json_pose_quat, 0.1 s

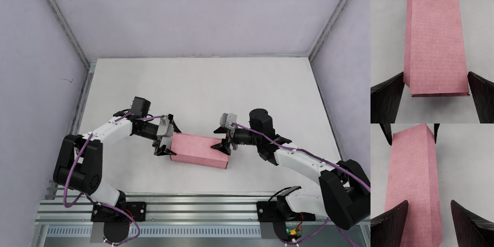R 239 -56 120, 23 92 -32, 97 -22 7, 58. L 238 87 97, -14 -91 -40, -97 20 -12, 85. Camera -167 21 946, 50 4 -87, 0 -100 -4
{"right": {"position": [0.239, -0.056, 0.120], "rotation": [0.343, -0.622, -0.521, -0.473], "gripper": 0.058}, "left": {"position": [0.238, 0.087, 0.097], "rotation": [0.392, 0.504, -0.668, 0.383], "gripper": 0.085}}

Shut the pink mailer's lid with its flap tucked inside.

{"right": {"position": [0.239, -0.057, 0.118], "rotation": [0.339, -0.625, -0.521, -0.471]}, "left": {"position": [0.242, 0.085, 0.100], "rotation": [0.391, 0.493, -0.671, 0.392]}}
